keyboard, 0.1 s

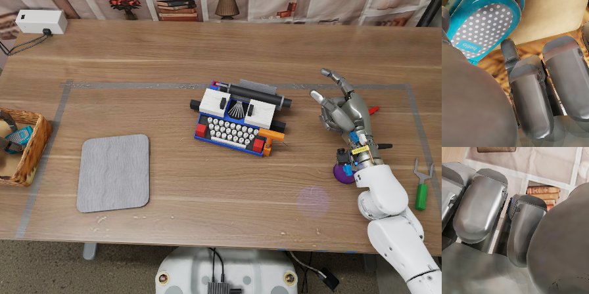R 213 597 440, -89 -7 46, -40 -38 -83, 95, tips -78 -111 229, -76 -226 228, -30 -138 134, -6 -138 134, 8 -149 123. L -557 746 388, 0 100 0, -55 0 83, 53, tips -71 134 223, -71 199 224, -35 150 122, -17 156 123, 5 158 114. Camera 778, -1 90 44, 100 1 0

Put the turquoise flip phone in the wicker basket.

L> z4
